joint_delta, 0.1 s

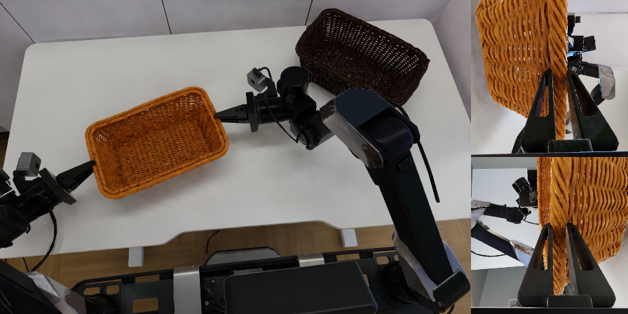R joints 27 147 -69 -64 61 77, 397 32 95, 2 99 -12, 2 -12 -99, 14. L joints 33 124 -20 -45 -81 -30, 303 324 98, 58 -80 -12, 4 -12 99, 14. Camera 49 34 740, 36 -4 -93, -10 -99 0

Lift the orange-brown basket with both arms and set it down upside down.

R513434463601501497495 L480385442652498482496
